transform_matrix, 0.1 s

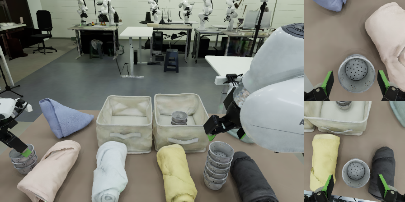R 344 -228 205, 41 7 -91, 17 -99 0, 87. L 383 441 89, 29 -17 -94, -50 -86 0, 86. Camera -103 -22 562, 88 2 -48, 3 -100 2
right matrix: 0.894 0.172 0.414 0.344 0.156 -0.985 0.071 -0.228 0.420 0.001 -0.908 0.205; gripper: 0.087
left matrix: 0.814 -0.505 0.287 0.383 -0.475 -0.863 -0.172 0.441 0.334 0.004 -0.943 0.089; gripper: 0.086

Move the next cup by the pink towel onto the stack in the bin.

right matrix: 0.894 0.172 0.413 0.344 0.156 -0.985 0.072 -0.228 0.419 0.000 -0.908 0.205
left matrix: 0.811 -0.508 0.290 0.383 -0.476 -0.862 -0.176 0.441 0.339 0.005 -0.941 0.081; gripper: 0.083
